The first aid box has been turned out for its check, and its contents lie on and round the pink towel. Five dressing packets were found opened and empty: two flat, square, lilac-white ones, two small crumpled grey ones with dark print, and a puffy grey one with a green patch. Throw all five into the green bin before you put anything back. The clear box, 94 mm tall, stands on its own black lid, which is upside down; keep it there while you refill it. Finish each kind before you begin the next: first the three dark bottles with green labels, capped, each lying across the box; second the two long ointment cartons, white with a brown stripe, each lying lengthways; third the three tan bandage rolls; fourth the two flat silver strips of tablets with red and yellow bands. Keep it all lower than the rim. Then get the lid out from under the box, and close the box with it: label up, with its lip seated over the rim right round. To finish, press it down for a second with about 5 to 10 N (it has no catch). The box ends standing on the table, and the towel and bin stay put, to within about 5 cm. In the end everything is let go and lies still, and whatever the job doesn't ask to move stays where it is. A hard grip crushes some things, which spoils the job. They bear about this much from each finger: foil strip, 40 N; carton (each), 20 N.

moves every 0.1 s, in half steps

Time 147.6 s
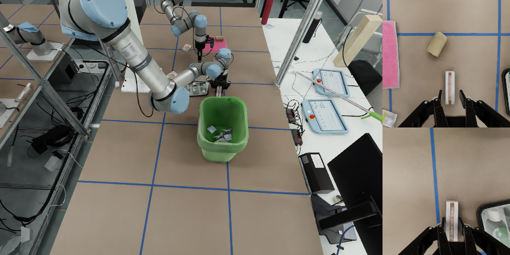C556 R551759499500600501401500515041 L520747571501600500494500400049

R500498500500502500490
R500498500500502500490
hold
hold
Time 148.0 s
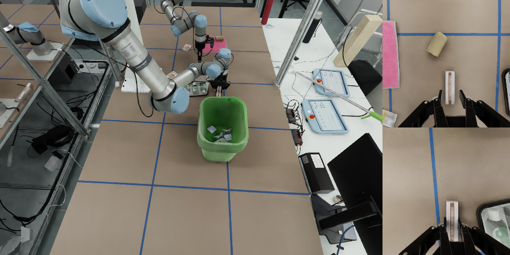C556 R551759499500600501401500516031 L520747571501600500494500400049

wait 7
R501488498
R501476498
R501464498
R500458500
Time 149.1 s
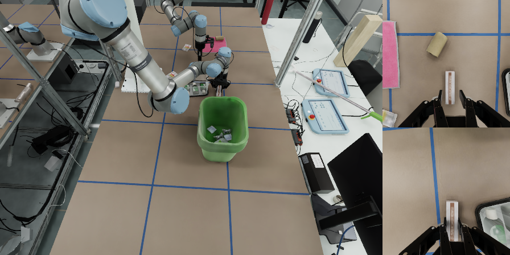C556 R551756499500600501401500516031 L520747571501600500494500400049

R500454500
R500452500
R500458500
R500458500
